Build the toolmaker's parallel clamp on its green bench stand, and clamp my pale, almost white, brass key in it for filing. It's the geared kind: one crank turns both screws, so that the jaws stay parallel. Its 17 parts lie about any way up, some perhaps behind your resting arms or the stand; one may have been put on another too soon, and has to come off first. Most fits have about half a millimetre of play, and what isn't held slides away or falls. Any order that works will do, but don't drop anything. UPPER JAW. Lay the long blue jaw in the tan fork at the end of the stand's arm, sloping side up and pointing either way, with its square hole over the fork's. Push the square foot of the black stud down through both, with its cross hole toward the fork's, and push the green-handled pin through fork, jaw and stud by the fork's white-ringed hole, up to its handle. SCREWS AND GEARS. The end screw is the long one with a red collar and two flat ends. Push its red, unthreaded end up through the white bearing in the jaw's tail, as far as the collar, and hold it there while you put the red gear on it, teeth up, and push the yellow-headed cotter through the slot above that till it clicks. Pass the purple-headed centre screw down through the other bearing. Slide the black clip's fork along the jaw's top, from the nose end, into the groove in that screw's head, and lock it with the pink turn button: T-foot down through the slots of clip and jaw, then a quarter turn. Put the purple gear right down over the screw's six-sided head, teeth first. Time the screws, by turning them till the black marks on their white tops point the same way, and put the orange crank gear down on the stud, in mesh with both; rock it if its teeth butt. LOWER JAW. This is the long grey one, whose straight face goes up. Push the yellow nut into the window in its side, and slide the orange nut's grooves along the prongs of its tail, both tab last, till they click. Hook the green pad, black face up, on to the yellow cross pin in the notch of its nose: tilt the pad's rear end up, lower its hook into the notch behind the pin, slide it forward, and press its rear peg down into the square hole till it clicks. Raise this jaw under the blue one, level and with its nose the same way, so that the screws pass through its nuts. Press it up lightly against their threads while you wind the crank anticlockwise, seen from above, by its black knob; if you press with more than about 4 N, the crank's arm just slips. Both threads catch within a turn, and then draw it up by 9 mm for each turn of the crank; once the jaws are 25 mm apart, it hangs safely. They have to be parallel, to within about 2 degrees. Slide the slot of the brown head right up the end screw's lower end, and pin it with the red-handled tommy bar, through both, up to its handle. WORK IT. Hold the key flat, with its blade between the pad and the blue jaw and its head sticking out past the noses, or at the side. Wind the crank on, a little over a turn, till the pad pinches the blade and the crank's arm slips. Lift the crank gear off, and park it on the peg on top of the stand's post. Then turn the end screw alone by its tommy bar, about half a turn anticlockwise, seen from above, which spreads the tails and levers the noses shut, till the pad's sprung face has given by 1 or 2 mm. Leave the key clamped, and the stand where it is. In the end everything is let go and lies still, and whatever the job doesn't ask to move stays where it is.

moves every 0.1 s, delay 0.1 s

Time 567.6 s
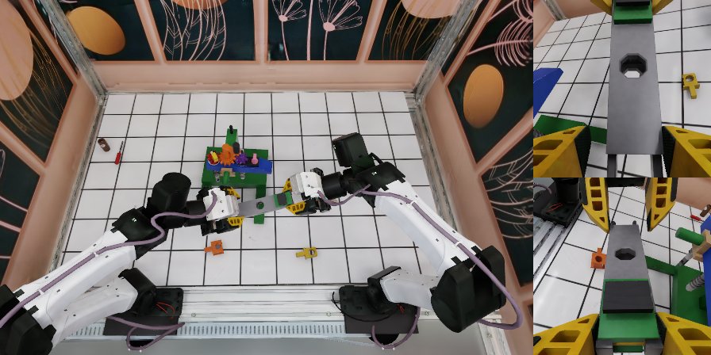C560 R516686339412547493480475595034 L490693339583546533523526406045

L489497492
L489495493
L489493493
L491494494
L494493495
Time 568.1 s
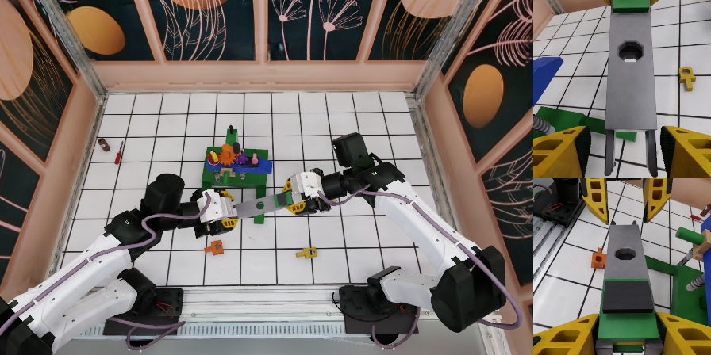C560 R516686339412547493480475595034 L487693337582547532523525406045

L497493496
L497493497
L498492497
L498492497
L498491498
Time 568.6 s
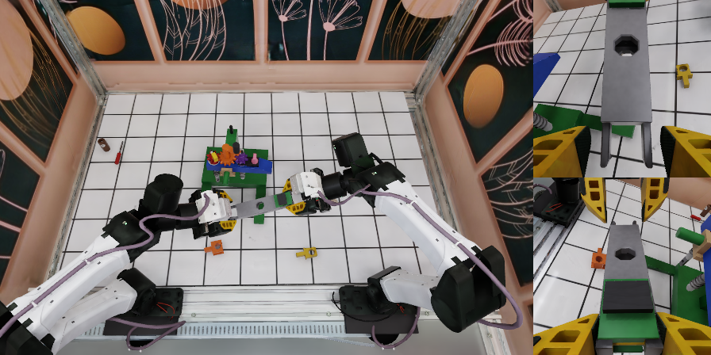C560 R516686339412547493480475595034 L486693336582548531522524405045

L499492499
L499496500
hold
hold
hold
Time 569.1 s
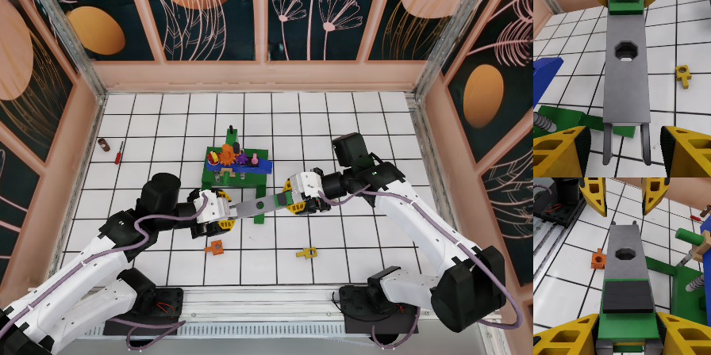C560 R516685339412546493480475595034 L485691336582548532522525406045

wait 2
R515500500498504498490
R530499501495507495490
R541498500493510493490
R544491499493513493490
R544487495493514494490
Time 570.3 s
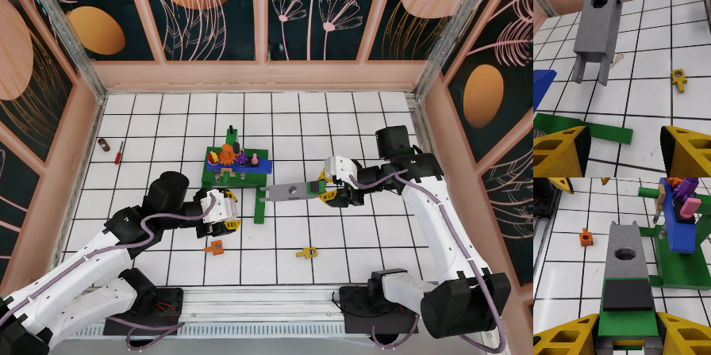C560 R536679343416553511504487599034 L491691334581551528517525405045

R521498497495512493490 L523514508494491511500
R523499498493515493490 L525515505492490512500
R525497500493516493490 L531517501491492513500
R525496500494518492490 L530526498489492516500
R524498499493518492490 L525533496489492518500
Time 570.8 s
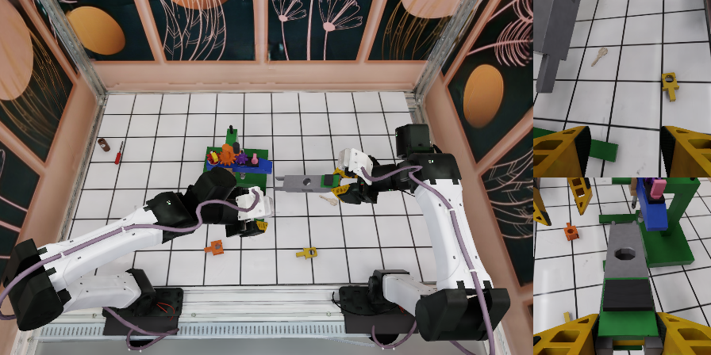C560 R543675345420556522519490598034 L506695335572565523515518403045

R523500498493518492490 L522532495489492517500
R523501500492519492490 L519536492490493518500
R523502500492520492490 L517539489490493519500
R523502501492519493490 L515539488491494519500
R523502501493520493490 L512543486491494520500
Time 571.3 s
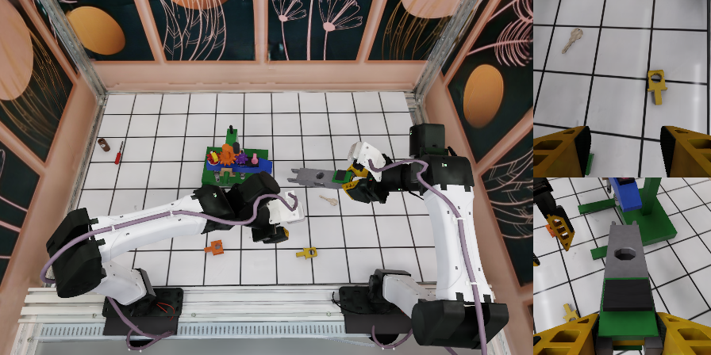C560 R549673346429562532538495592034 L518705332558580515515508401045

R523502502493521493490 L509545484492494521500
R521502501493520493490 L507544484493494521500
R522502502494521493490 L503546482493495522500
R523503503494521493490 L500548481493494523500
R523503503495521493490 L497547482494495522500
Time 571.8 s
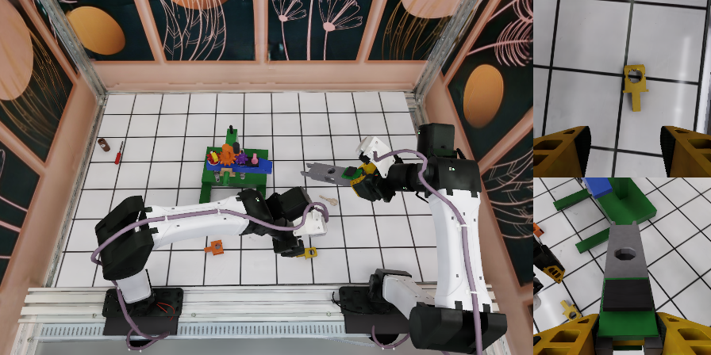C560 R554672348439568540556501583034 L526719326542591507515501401045

R524502504495523492490 L492535486496495518500
R525502505495526492490 L487523491499496513500
R526502507496529492490 L486513495501496509500
R527502509497530493490 L489510496501497508500
R526501512499531493490 L489510496501497508500
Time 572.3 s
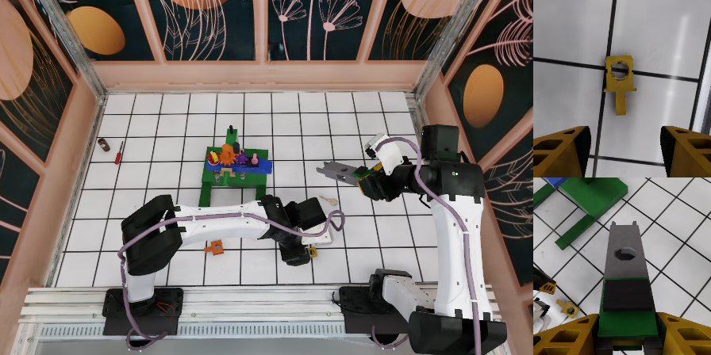C560 R560673348453575547575505566034 L527727323531595503517497402045

R526500515501530493490 L489510496501498507500
R522499515503524493490 L490510497501498506500
R522498516504523494490 L492509498501499505500
R521498516505523494490 L494509499500499504500
R520498516506523494490 L495508499500500503500
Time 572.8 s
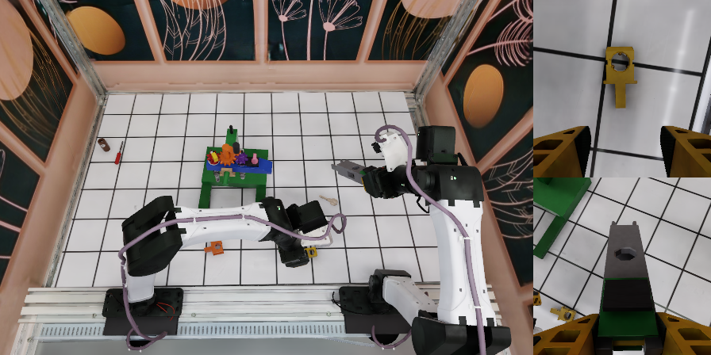C560 R564674350468579552590507544034 L526727322527596505519500402045

R520498517507523494490 L497505499
R520499517508525495490 L498502499
R520500517507524495490 L498502498
R518501515507519495490 L498502498
R517499514507515495490 L498502498
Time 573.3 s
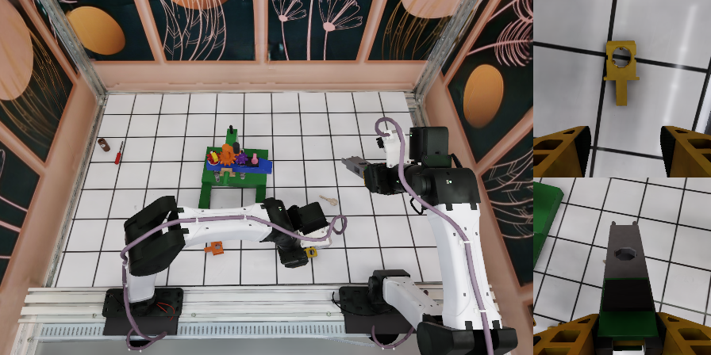C560 R566674353480579557597506525034 L525729322525597505519500402045

R515499512507511494490
R513499511507508494490
R512499511507506494490
R511499511507506494490
R510498510506505495490 L501498500
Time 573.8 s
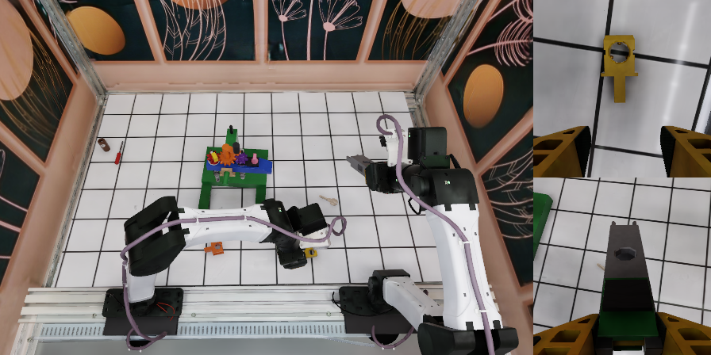C560 R568674354484579559598505519034 L524729322524597505519500402045

R508496509506504496490 L501498501
R507496507504503497490 L501498501
R504498504503502498490 L501498500
R502499502 L501498501
L501498501
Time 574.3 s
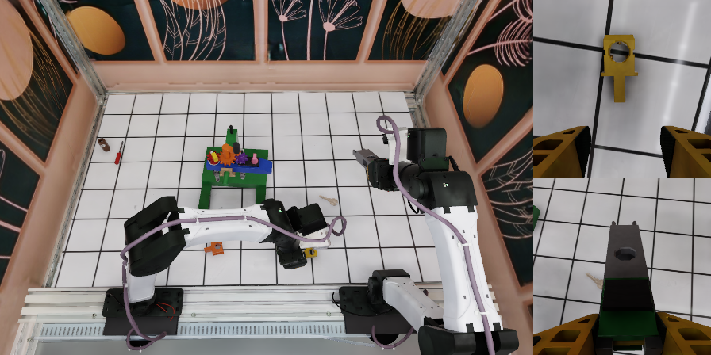C560 R570674356490576564599500515034 L524729322524597505519500402045

L501498501
hold
hold
hold
L501498501
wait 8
L505509504500500500495
L507517507500500500495
L510523509
L510522507
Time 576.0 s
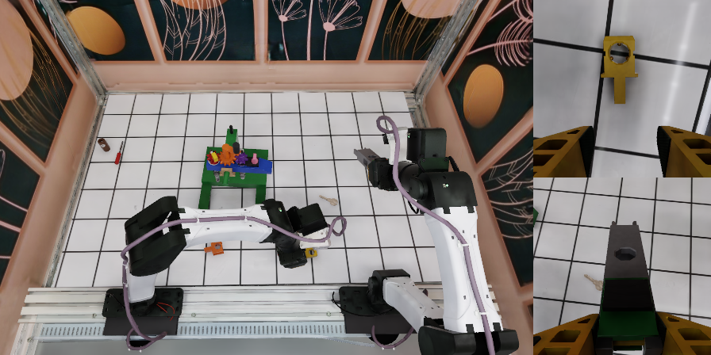C560 R570674356491576564599500514034 L525730322524597505519500402041

L509522506
L509519505
L509519504500500498500
L507519503
L505520502
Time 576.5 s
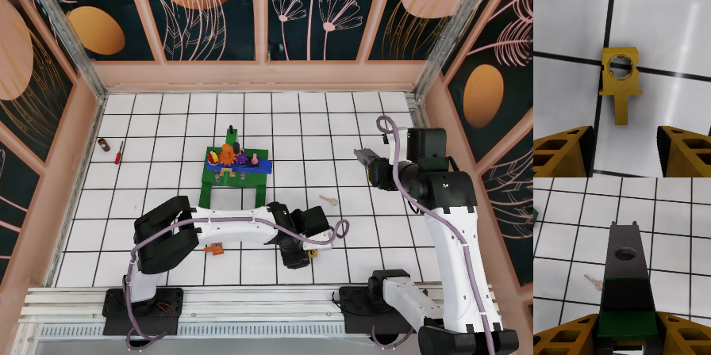C560 R570674356491576564599500514034 L527735323525597505518500402041

L503522501
L502523501
L501523501
L500522500
L500519500
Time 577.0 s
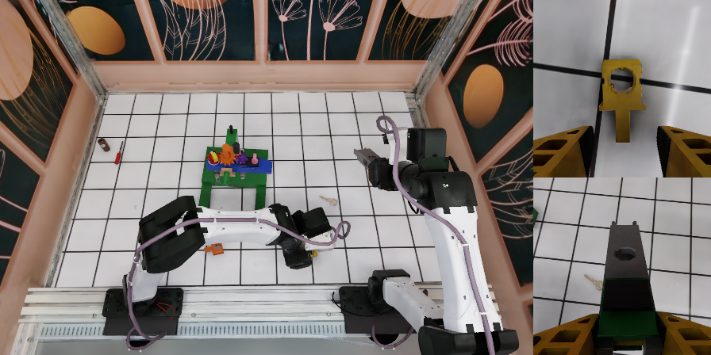C560 R570674356491576564599500514034 L529738324526596506518501402041

L499517500
L499516500
L498516500
L498516500
L497513499
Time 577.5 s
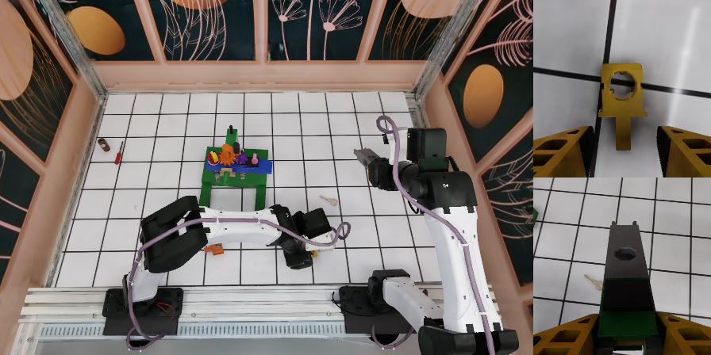C560 R570674356491576564599500514034 L529739324526596506518501402041

L498508500
L501501500
hold
hold
hold
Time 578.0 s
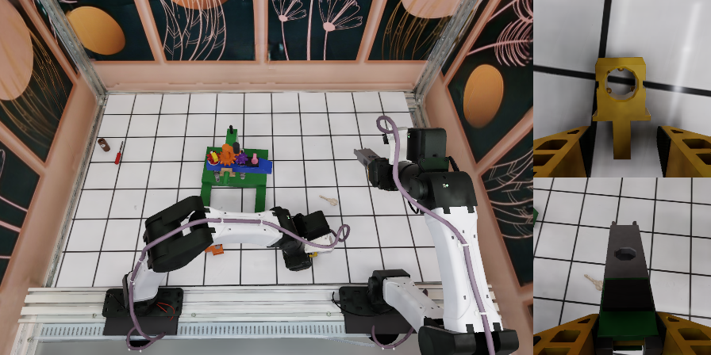C560 R570674356491576564599500514034 L529742324525597505518500402041

L500500500500500500460
L500500500500500500460
L500500500500500500483
L500500500500500500492
L500500500500500500492
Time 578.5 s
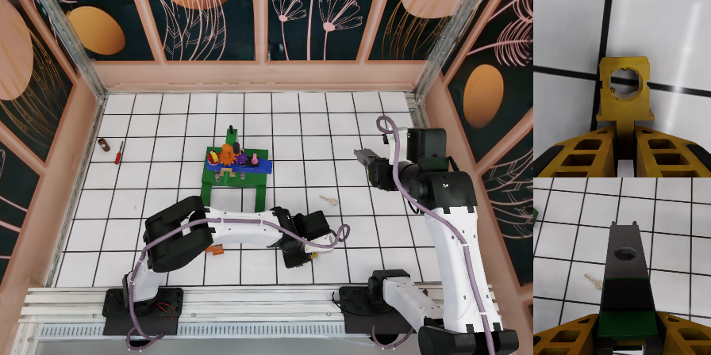C560 R570674356491576564599500514034 L529742324525597505518500402009

L500500500500500500492
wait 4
R499499501500495497490 L499485501
R498498502500491494490 L498470503499499499492
R497498503501488492490 L498458504
R493496506501483491490 L498446511496495493492
R490493509501479490490 L497438515493491487492
R485491512501475491490 L496437519492487483492
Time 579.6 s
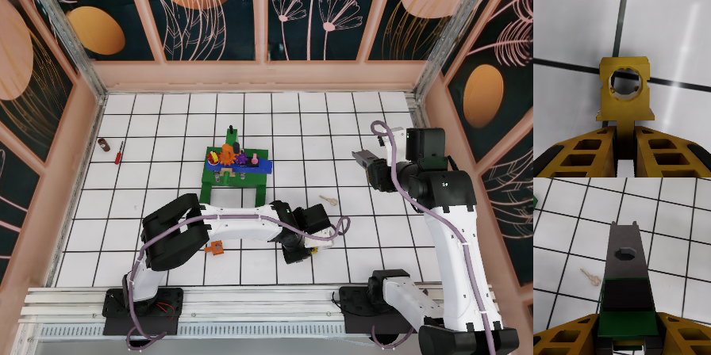C560 R569675356490578562597493525034 L528737326526597503521498402010

R481489512502473492490 L497441519491485481492
R478489512502472493490 L498448514490484482492
R476489511502471494490 L499454511490484482492
R476489512502471495490 L502456512490482481492
R475489511502471495490 L505454514491481480492
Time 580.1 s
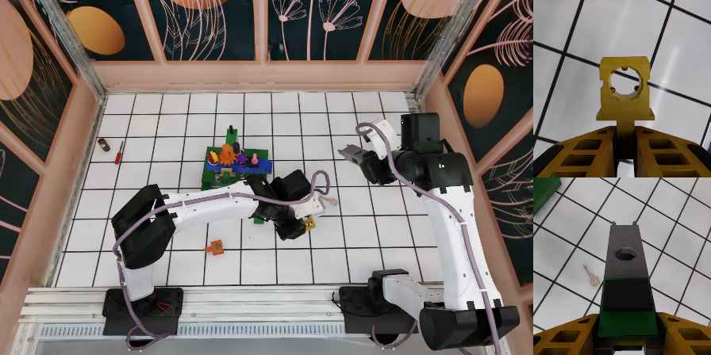C560 R564673360480579558584483552034 L526721336542591501538483409010

R475490510503471495490 L509451516492480479492
R475490509503471495490 L511450516493480479492
R477490508503471496490 L513450516493479479492
R477490507503471496490 L513451516493479479492
R479491506504471495490 L515451516493479479492
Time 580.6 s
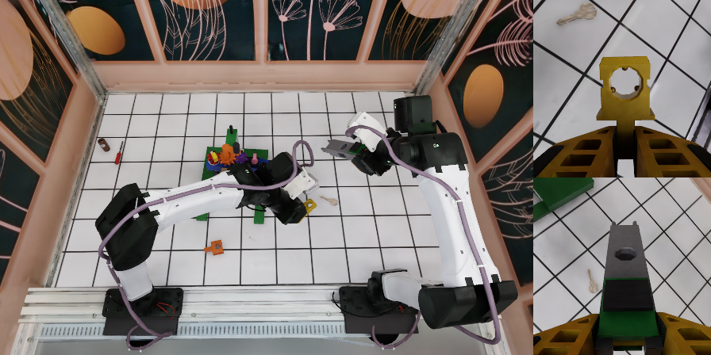C560 R558670364469580552562475574034 L528711343557582505554467423010

R479491504504471495490 L516450516493478479492
R482491503504471494490 L518449514494478479492
R483491502505471494490 L520447514494478478492
R487494500503478496490 L519448513497481479492
R490497498501485499490 L517450512499483480492
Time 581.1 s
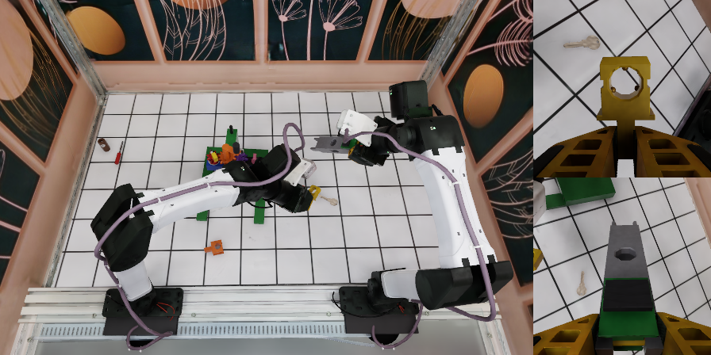C560 R554667366462580546534466588034 L533704348566574511565450442010

R492498497499491501490 L515451511501485482492
R492498498498494502490 L513453511502486482492
R493498499498496502490 L512455513503488484492
R493498499498496503490 L511456514504490485492
R494499499499497503490 L509459514504491487492
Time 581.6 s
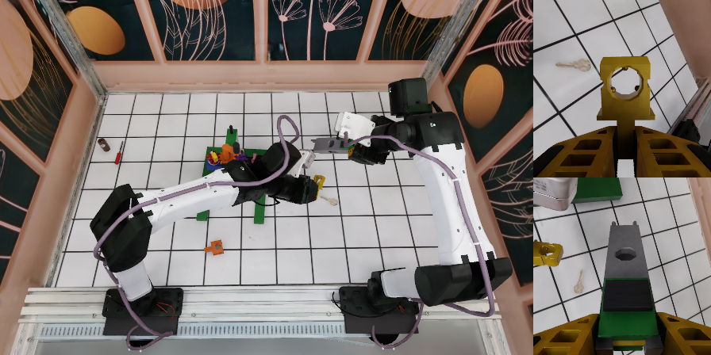C560 R553667366461581544526464590034 L537698352572567518567441455010

R496500499499498502490 L509459514505492488492
R498500499 L510460514505493489492
L510459515505494489492
L510460514506495489492
L510464515505494489492
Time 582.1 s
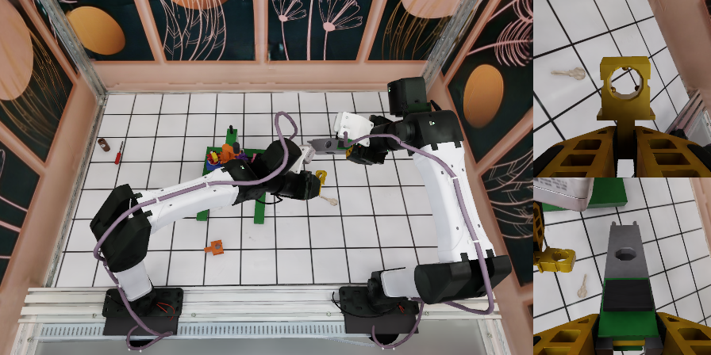C560 R552667365458580542525466591034 L538695354574564521566437458010

L509467516505494490492
L509468515505494491492
L508469514505495491492
L508472512505496492492
L507475511504496493492
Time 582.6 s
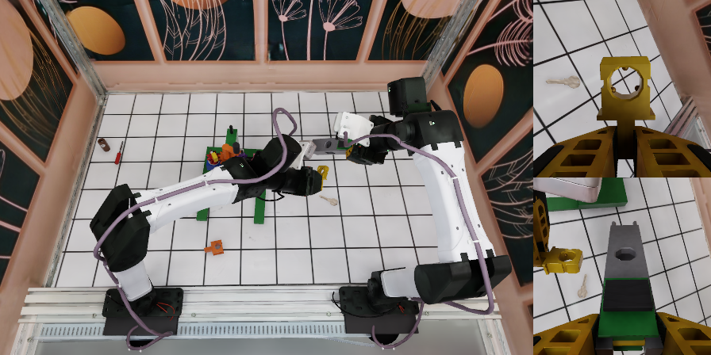C560 R552667365458580542525466591034 L539693355576561523565436459010

L507475511504496493492
L507475510504496493492
L505478509504496494492
L503485506503497496492
L501492503502499498492
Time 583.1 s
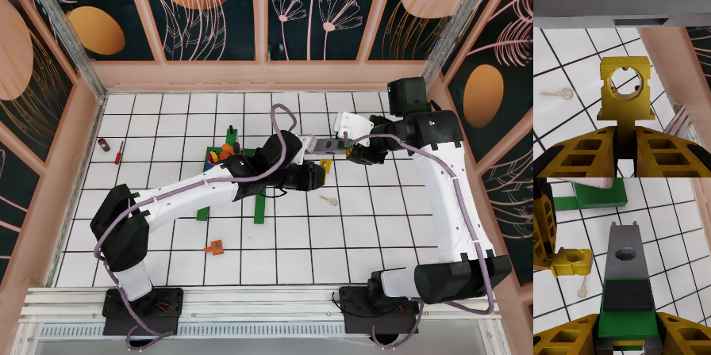C560 R552667365458580542525466591034 L541688357578557527563434459010

L500495501
L500496500
L499497500
L499497499
L499498499
L500498499
L500498499
L500498499
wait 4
L502499500
L505498500501501499492
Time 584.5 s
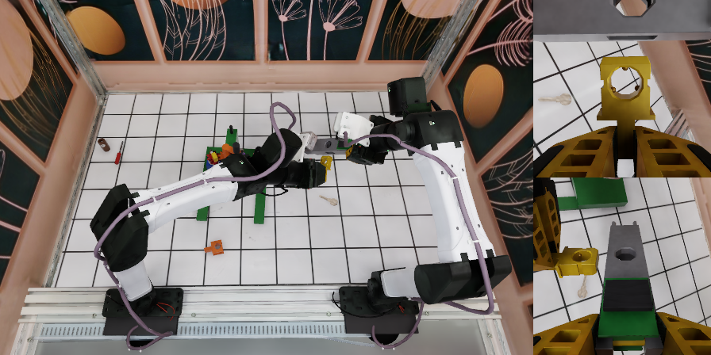C560 R552667365458580542525466591034 L541686358578556528562433459010

L508499500
L507502500
L506505499
L505508499
L504511498
